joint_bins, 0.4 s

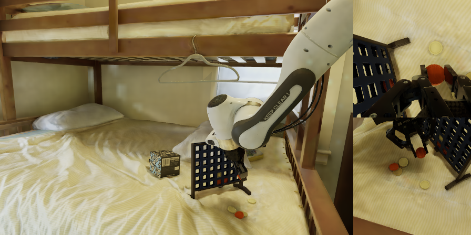R joints -1 24 -3 -117 -40 132 -25, 573 -137 199, -5 -48 -87, -78 56 -27, 30. Camera 189 596 572, 71 -68 -19, -69 -72 4

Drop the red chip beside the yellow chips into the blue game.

117 110 128 124 152 141 149 0
